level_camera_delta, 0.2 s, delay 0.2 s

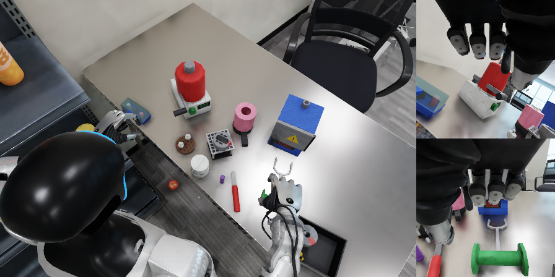R 152 673 187, -46 84 28, -45 5 -89, 46, tips 7 -73 140, 8 -137 137, 15 -88 86, 26 -92 78, 38 -100 70. L -194 643 355, 85 52 9, 14 -39 91, 19, tips 7 88 129, 6 122 129, 11 95 81, 26 99 78, 41 102 69. Camera 781, 0 89 45, 100 0 0

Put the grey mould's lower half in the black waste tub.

R468501550494485489510t498503500i498496500l500500500 L500500500500500500503t500500500i500500500
